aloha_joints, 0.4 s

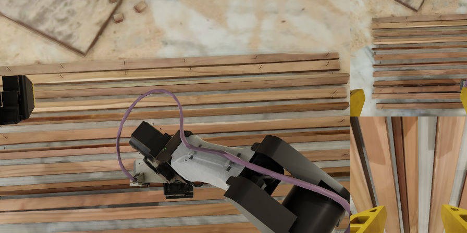R joints 49 112 56 -33 2 -40, 204 -6 69, 3 -1 -100, 100 0 3, 55. L joints 12 78 97 -83 5 11, 276 278 419, 46 0 -89, 0 -100 -1, 94. Camera 55 10 922, 33 -2 -94, -5 -100 0
[0.208, 1.353, 1.700, -1.454, 0.092, 0.192, 1.00, 0.861, 1.957, 0.973, -0.579, 0.037, -0.702, 0.58]

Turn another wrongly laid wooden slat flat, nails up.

[0.208, 1.353, 1.700, -1.454, 0.092, 0.192, 1.00, 0.889, 1.991, 0.902, -0.383, 0.137, -0.664, 0.61]
